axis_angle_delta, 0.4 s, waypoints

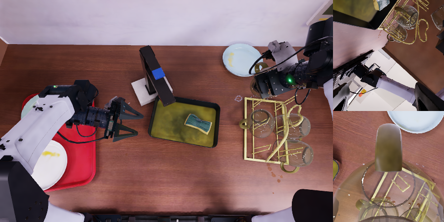R 435 -314 230, 39 0 -92, 33 -94 14, 93. L 305 96 177, -8 -93 -36, 53 -34 78, 65. Camera 149 -1 707, 36 1 -93, 2 -100 0

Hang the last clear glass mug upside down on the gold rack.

right position: 0.7 -2.6 -1.2; rotation: 0.35 0.62 -0.70 10.5; gripper: 5.2
left position: 0.0 -0.1 0.0; rotation: -0.20 -0.64 -0.75 0.2; gripper: 6.6
